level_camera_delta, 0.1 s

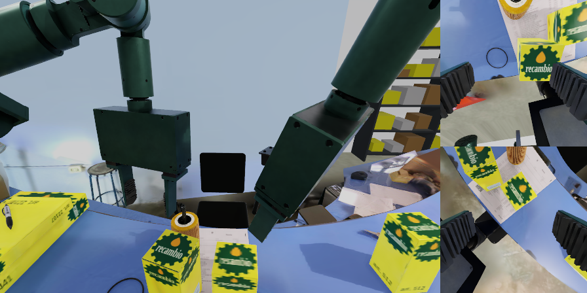R 78 201 243, -25 94 23, 66 -1 75, 80. L -128 233 311, -2 100 -7, 93 0 -36, 80. Base. Camera 451, 0 38 93, 100 1 0

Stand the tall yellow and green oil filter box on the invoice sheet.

done
